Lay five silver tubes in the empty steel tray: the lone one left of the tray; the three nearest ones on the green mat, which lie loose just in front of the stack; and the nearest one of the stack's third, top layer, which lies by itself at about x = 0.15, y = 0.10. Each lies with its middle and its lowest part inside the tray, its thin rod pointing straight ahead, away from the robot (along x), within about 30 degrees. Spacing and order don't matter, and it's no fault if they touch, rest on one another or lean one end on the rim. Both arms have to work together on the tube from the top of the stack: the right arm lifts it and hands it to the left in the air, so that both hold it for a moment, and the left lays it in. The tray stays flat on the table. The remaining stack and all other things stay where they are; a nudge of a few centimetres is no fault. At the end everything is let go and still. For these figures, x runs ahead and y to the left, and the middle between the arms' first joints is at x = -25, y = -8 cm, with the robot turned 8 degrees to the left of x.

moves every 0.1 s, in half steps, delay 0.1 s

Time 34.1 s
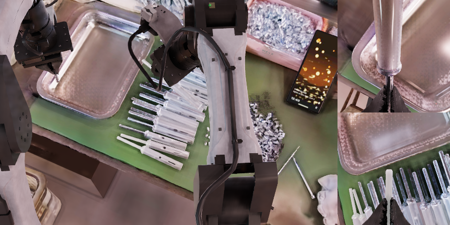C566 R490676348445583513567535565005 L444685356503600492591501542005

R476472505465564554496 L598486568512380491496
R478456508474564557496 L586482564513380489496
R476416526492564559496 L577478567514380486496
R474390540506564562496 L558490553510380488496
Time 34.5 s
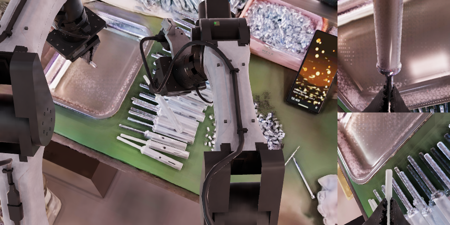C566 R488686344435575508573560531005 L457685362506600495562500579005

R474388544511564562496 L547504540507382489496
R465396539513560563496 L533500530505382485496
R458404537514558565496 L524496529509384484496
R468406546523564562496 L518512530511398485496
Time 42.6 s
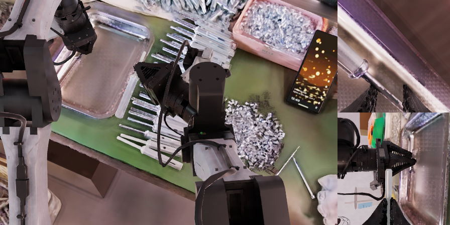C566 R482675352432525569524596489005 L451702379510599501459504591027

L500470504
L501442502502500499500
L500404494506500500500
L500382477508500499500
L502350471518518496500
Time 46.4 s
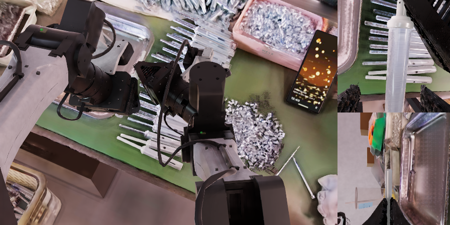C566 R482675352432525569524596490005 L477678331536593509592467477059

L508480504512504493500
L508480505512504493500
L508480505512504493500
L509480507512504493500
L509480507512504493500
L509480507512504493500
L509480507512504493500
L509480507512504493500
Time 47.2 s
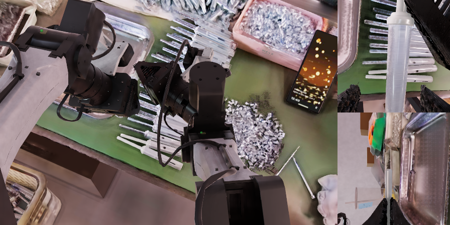C566 R482675352432525569524596490005 L477678331536593509591467476059

L508482505511502494500
L508486504507502495500
L507494502
L504498500
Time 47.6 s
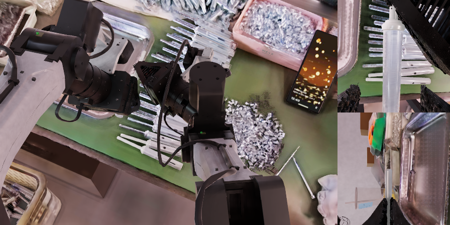C566 R482675352432525569524596490005 L477676332537592513591467474059

L504498500
hold
L504498500
L504498500
L504498500
L506500500498500494460
L506500498496500491460
L504502499496500491460
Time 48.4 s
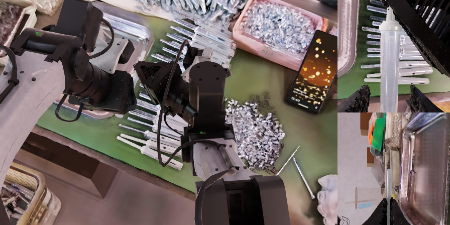C566 R482675352432525569524596490005 L478675332539591513590465474020

L504504499498500494480
L506502498498500494486
L506502498498500494486
L505502496496500495486
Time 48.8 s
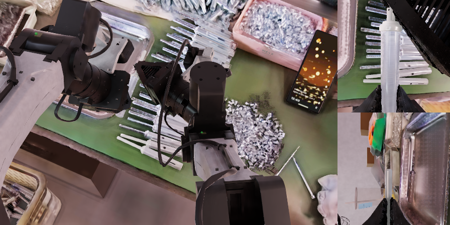C566 R482675352432525569525596490005 L478675332539591513590465473015

L505502496
L505502496
L505502496
R499502498499500503536 L505502496
R499502498499500503536 L505502496
R499502498499500503523 L503502497
R499504498 L497504499
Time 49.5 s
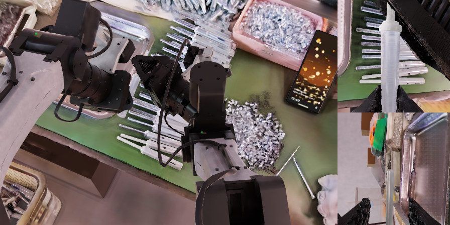C566 R482674352432524570525596491040 L479675332542590513589462473015

R499506498 L496506500
R499506498 L494506500
R523498470494496500500 L494506500
R545490444494494500500 L494506500
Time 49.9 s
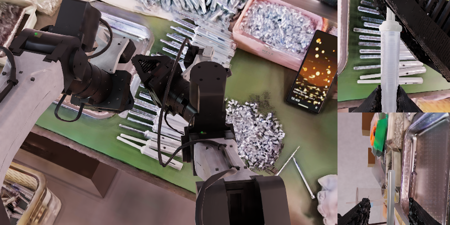C566 R482674352432523570525597492040 L479675331543589512588461473015

R576484414490494491500 L477500536518502515490
R598492397483496478500 L463492572537508525490
R608504383477496468500 L446490606552510536490
R609516369473496461500 L435488629559508544490
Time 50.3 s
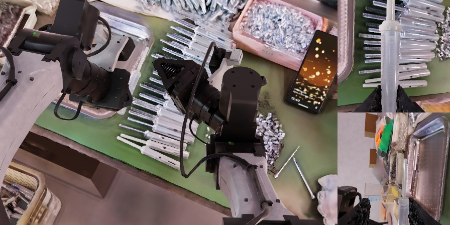C566 R498661342435525572531595495040 L477675336539590519589468467015

R610520367469496458500 L426494650563508555490
R611520369467496457500 L419498665564510563490
R612536372460498455500 L434536632539508554490
R612540377458502452500 L450566594515506541490
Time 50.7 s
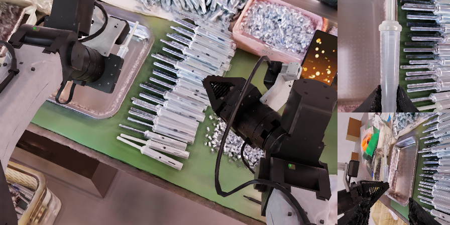C566 R520653327447541574552585490040 L468678352522590538590496456015

R592542382456500452500 L466580558499502530490
R572544385455498455500 L475578537493500522490
R550540400457496459500 L481560524494500517490
R541538410459498460500 L486552514495500515490
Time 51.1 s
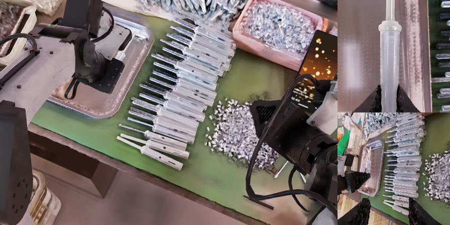C566 R535652317461558572569570481040 L466692354516594530589500454015

R521538430464496473500 L491542505493500511490
R508538448471498485500 L495540498490498508490
R494546466475496501500 L494536496490498508490
R483554477478496510500 L493532498492498507490
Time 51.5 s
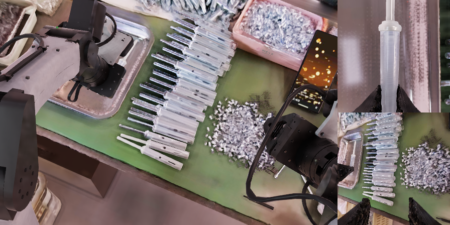C566 R539653310471569566579556476040 L466697354515596525589499454015

R482550481481496511500 L494524500494498507490
R484548480481496511500 L494518500496498506490
R486548480481498511500 L494516502496498508490
R486548480481498511500 L494514502496498508490
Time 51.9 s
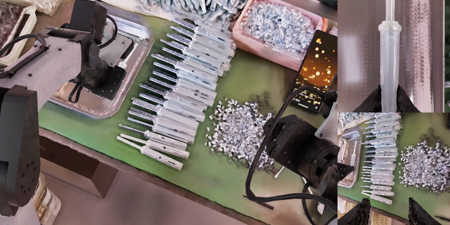C566 R539653310471569566579556476040 L466699353515596524589498454015

R486548480481498511500 L494522500494498507490
R486548480481498511500 L490530497492498507490
R486548480481498511500 L490538495490498508490
R487548482481498511500 L492540495488498509490
R487540483485498510500 L493538494490498508490
R491524488489498506500 L492536496490498508490
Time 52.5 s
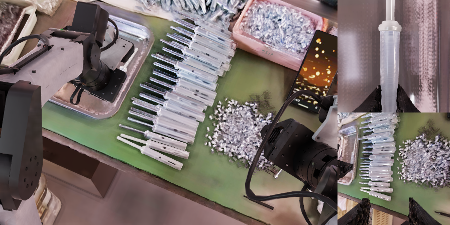C566 R538656309469572562577557473040 L466702352514597521589497454015

R493510492495498504500 L492532496492498507490
R493508494 L492532496492498507490
R496508495 L492532496492498507490
R496508495 L492532496492498507490
R494508496 L492532496492498507490
R494508496 L494532496492498507490
R494508496 L494532496492500507490
R494508496 L494532496492498507490
R494508496 L492532496492498507490
R494508496 L492532496492498507490
R494508496 L492532496492498507490
R494508496 L494532496492498507490
R496508495 L494532496492498507490
R496508495 L492532496492498507490
R496506495 L492532496492498507490
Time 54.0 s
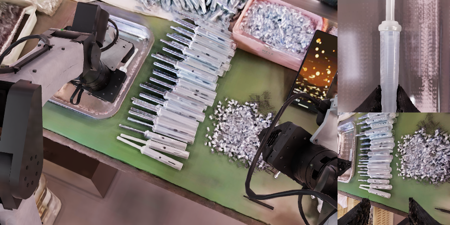C566 R538658308468573561577558472040 L466702352514597520589497454015

R497506497 L492532496492498507490
R497506497 L494532496492498507490
R497506497 L494532496492498507490
R497506497 L492532496492498507490
R497506497 L492532496492498507490
R497506497 L492532496492498507490
R497506497 L494532496492498507490
R497504499 L492532496492498507490
L492532496492498507490
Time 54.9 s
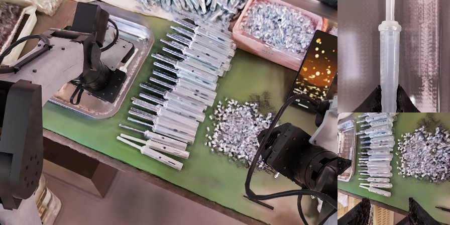C566 R537658308467573560577558472040 L466702352514597520589497454015

L492532496492498507490
L494532496492498507490
L494532496492498507490
L492532496492498507514
L492532496492498507509
L492532496492498507506
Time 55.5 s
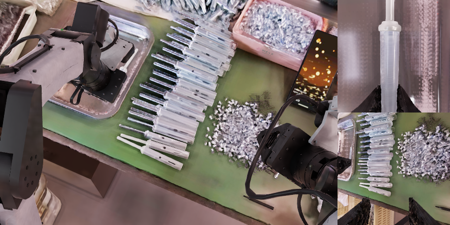C566 R537658307467573560576558472040 L466702352515597520588496453025

L490532495491498510500
L490532495491498510500
L489532493491498510500
L488532492491498510500
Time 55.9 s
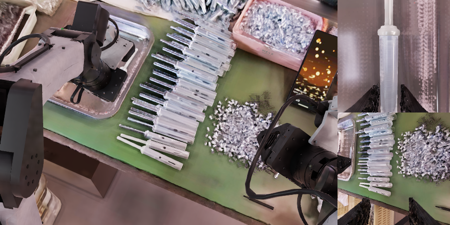C566 R537659307467573560576558472040 L467702353515597521588496453023

L489480500501498508500
L490430508513498506500
L495396504518484504500
L498362501525470503500
L517374483518444496508
L535408463504424488508
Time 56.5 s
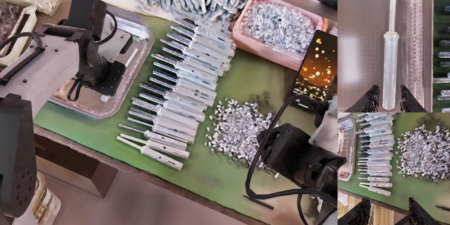C566 R537659307467573560576558472040 L467691353515595528591498459024

L562450436490410485505
L575476414481400484500
L581482391481398490500
L575484376483396494500
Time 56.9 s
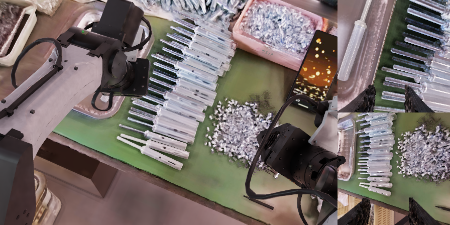C566 R537659307467573560576558472040 L482684344514595529599488492030

L558482369489392498500
L543482369494388500500
L516488389498382501500
L497490412504378499500
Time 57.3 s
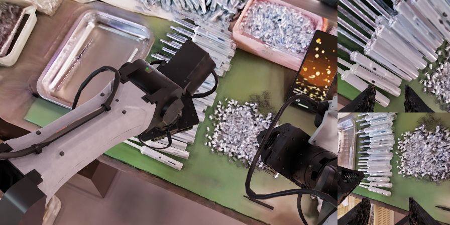C566 R537659307467573560576558472040 L501683320507597524591484539030

L473514440503376503500
L462532456504376509500
L453556473500402522500
L450578480493430533500
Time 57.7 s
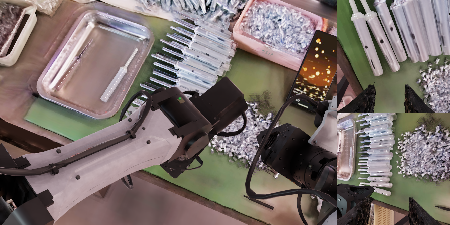C566 R537659307467573560576558472040 L503686312499598522562483577030

L453570488494458534500
L457548493495476532500
L469530497498486522500
L477524500497490516500
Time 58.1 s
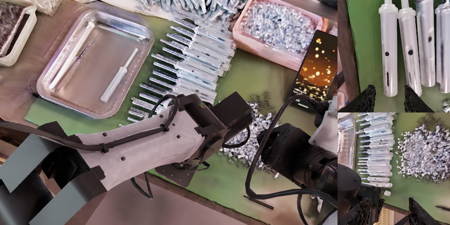C566 R537659307467573560576558472040 L501699310485598513545495589030

L477520500497496516500
L478520500497498516500
L480518499497500516500
L480516499497500516500
